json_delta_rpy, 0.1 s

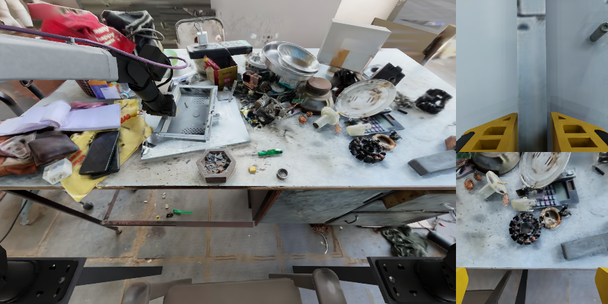R 280 -478 312, 51 0 -86, 1 -100 0, 93. L 484 218 35, 41 -3 -91, -7 -100 0, 20. Camera 23 -3 440, 58 0 -82, 0 -100 0

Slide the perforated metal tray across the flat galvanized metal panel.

{"left": {"position": {"x": -0.3, "y": -0.4, "z": -0.2}, "rotation": {"roll": 0.0, "pitch": 0.0, "yaw": 0.4}, "grip": 0.00}}
